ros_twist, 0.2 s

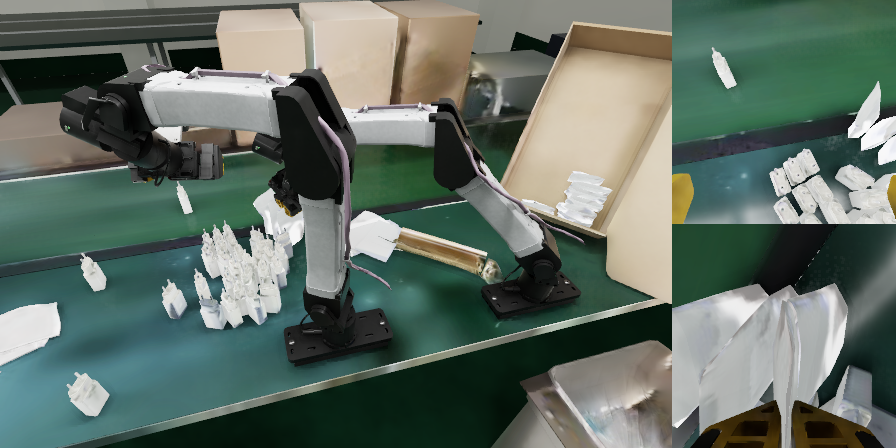R 297 256 108, 31 22 -93, -75 -54 -38, 1. L 265 442 263, 72 -14 -68, -18 -98 1, 94. Camera -361 305 613, 74 -19 -65, -24 -97 0

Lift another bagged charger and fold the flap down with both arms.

right_twist: {linear: {x: 0.003, y: -0.029, z: 0.062}, angular: {x: 0.02, y: -0.02, z: 0.01}}
right_gripper: {position: 0.000}
left_twist: {linear: {x: 0.000, y: 0.000, z: 0.000}, angular: {x: 0.00, y: 0.00, z: 0.00}}
left_gripper: {position: 0.094}
